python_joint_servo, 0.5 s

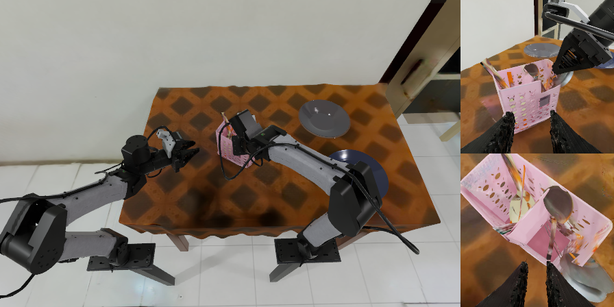R joints 38 86 68 -37 16 26, 333 -110 176, 59 11 -80, 12 -99 -4, 18. L joints -26 73 31 31 33 7, 295 60 217, 49 -86 -17, -87 -50 0, 32. Camera -167 -47 870, 55 -2 -83, -3 -100 0
right.servo_j([0.662, 1.497, 1.179, -0.652, 0.279, 0.459])
right.gripper.move(0.018)
left.servo_j([-0.455, 1.282, 0.539, 0.534, 0.575, 0.118])
left.gripper.move(0.032)

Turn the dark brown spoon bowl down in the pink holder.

right.servo_j([0.670, 1.574, 1.177, -0.577, 0.395, 0.552])
right.gripper.move(0.019)
left.gripper.move(0.033)
